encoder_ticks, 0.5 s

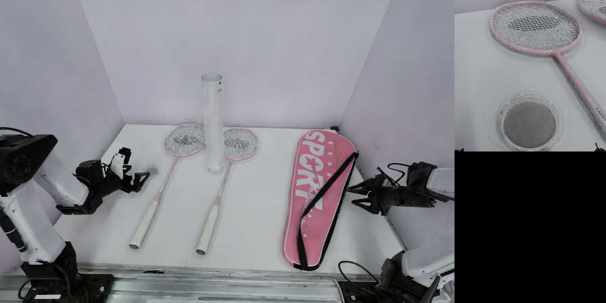R joints -29 84 38 -29 -47 20, 282 -412 75, 50 56 -66, 44 49 75, 45. L joints 1 103 20 60 23 9, 380 346 61, 85 -38 -36, -40 -92 1, 87. Camera -177 1 658, 75 1 -66, 3 -100 1
1720,3002,2478,1714,1513,2271,45,2061,3220,2272,2728,2314,2150,87

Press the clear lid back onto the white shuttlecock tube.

1720,3002,2478,1714,1513,2271,45,2090,3286,2246,2826,2358,2165,88
